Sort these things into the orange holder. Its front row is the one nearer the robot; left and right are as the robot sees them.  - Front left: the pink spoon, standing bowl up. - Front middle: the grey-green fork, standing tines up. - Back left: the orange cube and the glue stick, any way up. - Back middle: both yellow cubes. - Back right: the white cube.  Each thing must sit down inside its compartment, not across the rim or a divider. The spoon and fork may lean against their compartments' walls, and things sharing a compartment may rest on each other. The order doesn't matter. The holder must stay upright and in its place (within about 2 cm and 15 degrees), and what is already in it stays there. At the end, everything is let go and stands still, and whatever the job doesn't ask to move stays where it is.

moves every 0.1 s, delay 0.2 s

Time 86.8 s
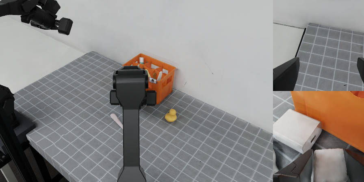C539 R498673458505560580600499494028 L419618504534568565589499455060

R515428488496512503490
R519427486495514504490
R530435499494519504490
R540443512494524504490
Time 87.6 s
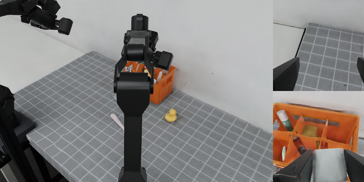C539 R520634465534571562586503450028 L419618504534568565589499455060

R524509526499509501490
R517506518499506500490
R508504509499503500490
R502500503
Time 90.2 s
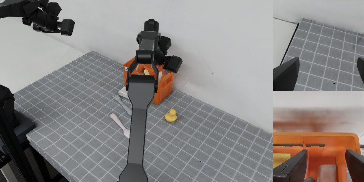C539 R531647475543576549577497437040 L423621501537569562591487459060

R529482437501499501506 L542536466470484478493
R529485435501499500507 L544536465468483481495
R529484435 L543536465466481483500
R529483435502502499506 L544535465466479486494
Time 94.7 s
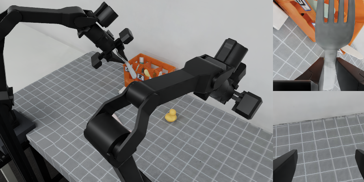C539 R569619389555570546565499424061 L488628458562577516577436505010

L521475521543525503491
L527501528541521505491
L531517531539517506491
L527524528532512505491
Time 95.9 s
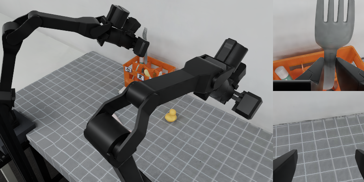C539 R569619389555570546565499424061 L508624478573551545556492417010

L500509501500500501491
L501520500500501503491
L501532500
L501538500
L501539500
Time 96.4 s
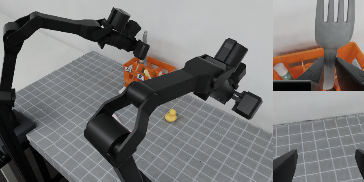C539 R569619389555570546565499424061 L508629478572553545556493417010

L501535500
L501525500
L501520500
L501509500500500500514
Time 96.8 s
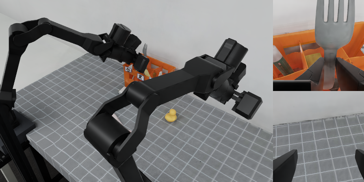C539 R569619389555570546565499424061 L508644478572553544556494417010

L500503500500500500511
L500500499500500500518
hold
L500500500500500500511
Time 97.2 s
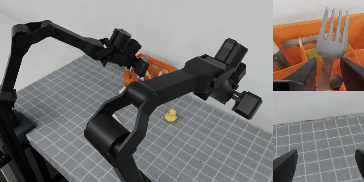C539 R569619389555570546565499424061 L508647478572553544556494417024

L500500500500500500507
L500500500500500500505
hold
hold
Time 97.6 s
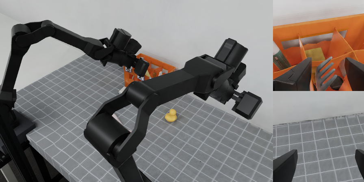C539 R569619389555570546565499424061 L508647478572553545556494417034

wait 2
L496490498
L492480495501501501500
L480484478503507514500
L470493463506514526500
L465505452508521535500
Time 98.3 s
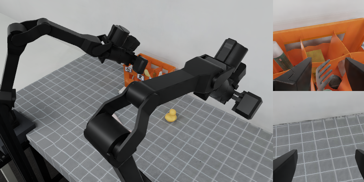C539 R569619389555570546565499424061 L506642476572554544555496416034

L466513449508525537500
L474521447508528538500
L481526446507531538500
L490530446507534537500
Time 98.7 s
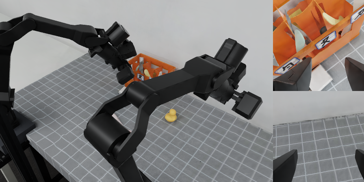C539 R569619389555570546565499424061 L492645455547583530516526405034

L495532447506536536500
L497533448505536535500
L498532449505537534500
L498527457504532528500
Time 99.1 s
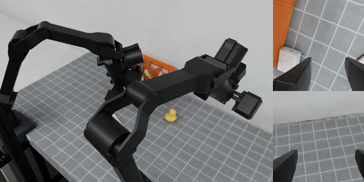C539 R569619389555570546565499424061 L490656436518596523462528412034

L498522464503526523500
L499515476501518517500
L499510483501513512500
L500505491501507506500
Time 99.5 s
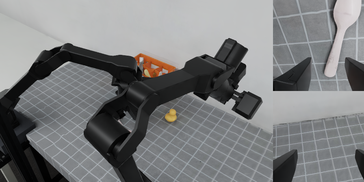C539 R569619389555570546565499424061 L489667419492596525423510437034

L500502497
hold
hold
hold
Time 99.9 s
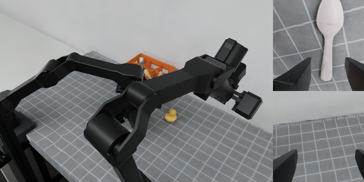C539 R569619389555570546565499424061 L489669416486595527417503444034

hold
L499509502500500501500
L498519503500500503500
L497524503500500504500
L497525502500500504500
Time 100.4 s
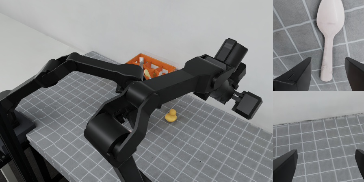C539 R569619389555570546565499424061 L489671416485595527417503444034

L498520502
L499517502500500502500
L499510501500500502466
L500504500500500501466
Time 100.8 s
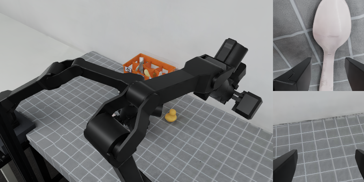C539 R569619389555570546565499424061 L488679417482594527417500444034

L500501499500500500480
L500500500500500500491
L499501499500500500491
L500500500500500500491
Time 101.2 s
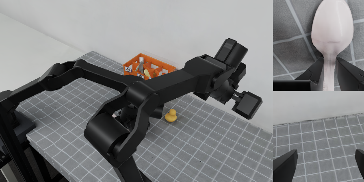C539 R569619389555570546565499424061 L487681417480594527417499444010

hold
hold
hold
hold
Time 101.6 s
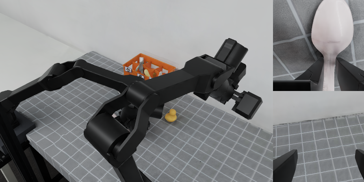C539 R569619389555570546565499424061 L488681417481594527417499444010

L499488501500499499491
L499477502
L499461516497489488491
L498450530494479478491
L498447542492472471491
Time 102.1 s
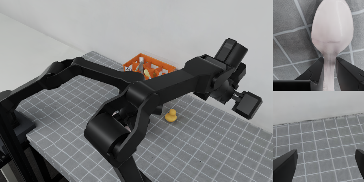C539 R569619389555570546565499424061 L487675418482595526418501442010

L497448545491470469491
L495449546491470469491
L497447546491471468491
L496447546492473468491
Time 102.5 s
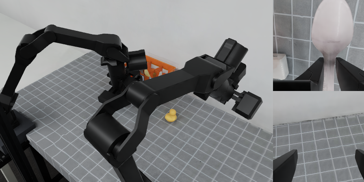C539 R569619389555570546565499424061 L486651438517598514456520412010

L497446547493475467491
L500449548494477467491
L502451550494478466491
L511465552494481466491
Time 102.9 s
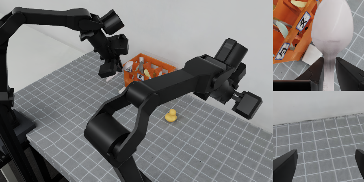C539 R569619389555570546565499424061 L485633455549585517495522403010

L520476555495484465491
L525489548497489471491
L526498539498493476491
L520502527499496484491
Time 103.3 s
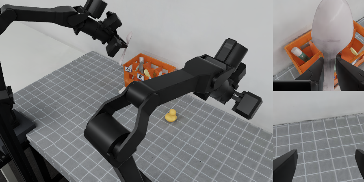C539 R569619389555570546565499424061 L490620476577557529529509405010

L513502519499497489491
L506501509499499495491
L503501502
hold
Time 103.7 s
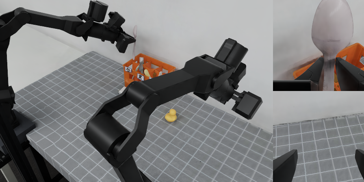C539 R569619389555570546565499424061 L497621487586539533536500407010

hold
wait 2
L500511500
L500523500
L500536500
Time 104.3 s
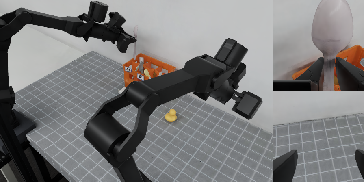C539 R569619389555570546565499424061 L497622486586539533536500407010

L500542500
L500543500
L501541500
L501530500
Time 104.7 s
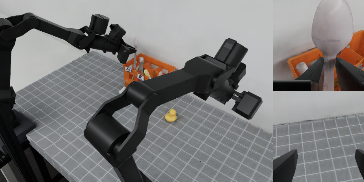C539 R569619389555570546565499424061 L497636486586540533536500407010

L500522500
L500510500501499500514
L500504500501499500511
L500500499500500500522
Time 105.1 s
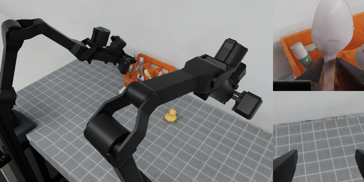C539 R569619389555570546565499424061 L497647486586540533535500407010

L500499500500500500508
L500499499500500500517
L500498500500500500509
L500499500500500500506
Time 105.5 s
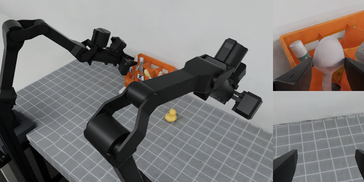C539 R569619389555570546565499424061 L497647486586539533536500407036

hold
hold
hold
hold
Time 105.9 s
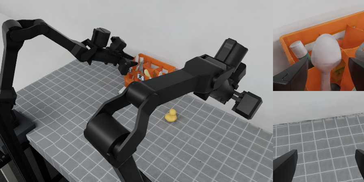C539 R569619389555570546565499424061 L497647486586540533536500407042

L496491499
L492481497
L472475502498495502500
L453475508497491505500
L439480513495487507507
L434483516494485507507
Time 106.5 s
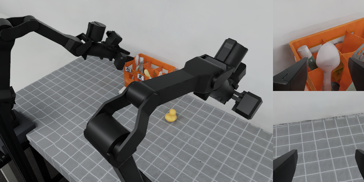C539 R569619389555570546565499424061 L487638487583542537541499409042

L433484516494483507507
L432483517494482507500
L432483516494482507512
L432483516494482506511
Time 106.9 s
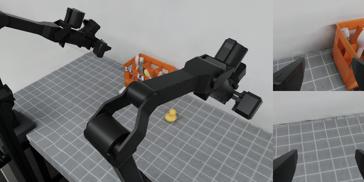C539 R569619389555570546565499424061 L464631493570552549559498419049

L434484516494481506505
L437483515494481505500
L447485513495483504500
L456487511496486504500
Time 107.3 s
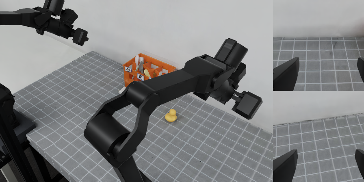C539 R569619389555570546565499424061 L438624499551562560578498437060

L469492507497490503500
L477494505498492502500
L488497503499496501500
L496499501
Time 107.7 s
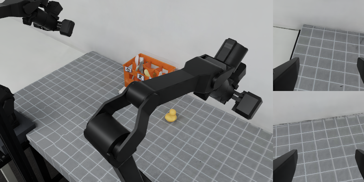C539 R569619389555570546565499424061 L421619503536567565588499452060

hold
hold
hold
hold
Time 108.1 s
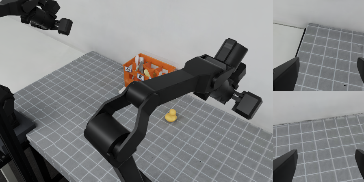C539 R569619389555570546565499424061 L419619504534567566589499455060

hold
hold
hold
hold
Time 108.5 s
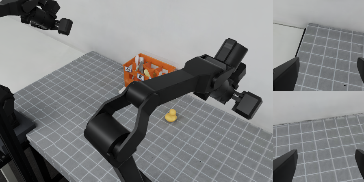C539 R569619389555570546565499424061 L419619504534567566589499455060

hold
hold
hold
hold
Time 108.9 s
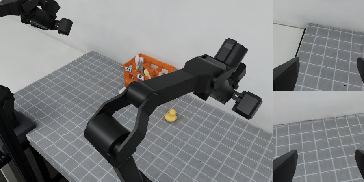C539 R569619389555570546565499424061 L419619504534567565589499455060

hold
hold
hold
hold
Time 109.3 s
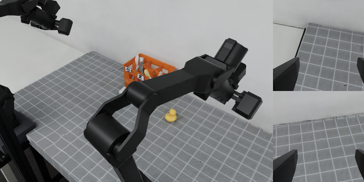C539 R569619389555570546565499424061 L419619504534567565589499455060

done
